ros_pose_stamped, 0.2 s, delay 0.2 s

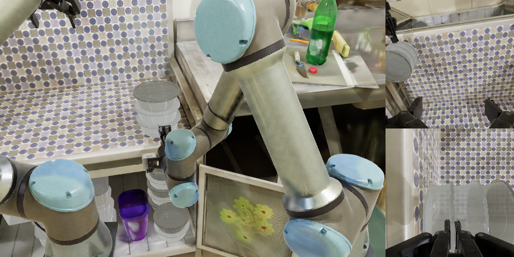R 410 114 593, 98 21 0, 0 0 100, 8. L 368 369 953, 47 -1 -88, -2 100 -2, 88. Camera -562 66 1242, 83 -4 -55, -5 -100 0
right_pose: {position: {x: 0.4103, y: 0.1139, z: 0.5931}, orientation: {x: 0.445, y: 0.550, z: 0.548, w: 0.447}}
right_gripper: {position: 0.0077}
left_pose: {position: {x: 0.3683, y: 0.3693, z: 0.9534}, orientation: {x: -0.013, y: 0.970, z: -0.007, w: 0.244}}
left_gripper: {position: 0.0876}

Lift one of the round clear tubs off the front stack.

right_pose: {position: {x: 0.4103, y: 0.1139, z: 0.5871}, orientation: {x: 0.445, y: 0.550, z: 0.547, w: 0.447}}
right_gripper: {position: 0.0000}
